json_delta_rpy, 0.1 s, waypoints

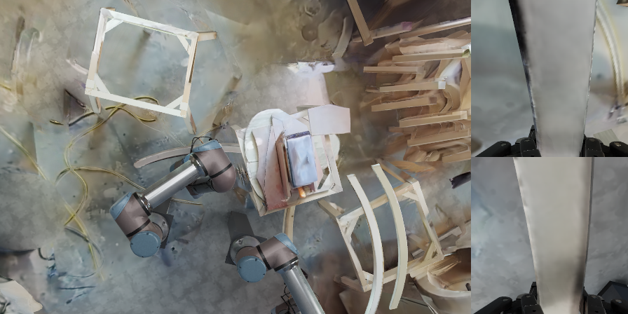R -146 -567 185, 40 33 -85, -41 90 16, 45. L 392 -4 55, 26 -44 -86, 95 27 15, 43. Camera 612 158 2325, -11 -12 -99, 27 -96 8

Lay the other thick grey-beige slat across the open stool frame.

{"right": {"position": {"x": -1.0, "y": -0.4, "z": 0.3}, "rotation": {"roll": -0.2, "pitch": 0.0, "yaw": 0.0}, "grip": 0.05}, "left": {"position": {"x": -21.0, "y": 74.6, "z": 54.3}, "rotation": {"roll": 0.0, "pitch": -0.1, "yaw": 0.1}, "grip": 0.02}}
